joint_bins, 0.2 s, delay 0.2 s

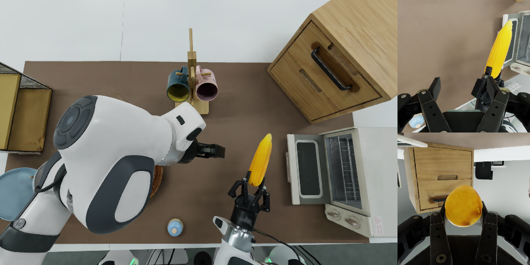R joints 29 -10 26 -155 -92 107 -35, 426 -186 180, 91 -39 -13, 39 92 0, 47. L joints -44 7 13 -99 -33 113 -10, 504 -16 277, -8 -50 -86, -10 -85 51, 75. Camera 486 14 758, 16 -1 -99, -1 -100 1

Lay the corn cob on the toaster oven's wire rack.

128 134 128 132 135 119 129 22 131 121 131 122 128 124 134 219
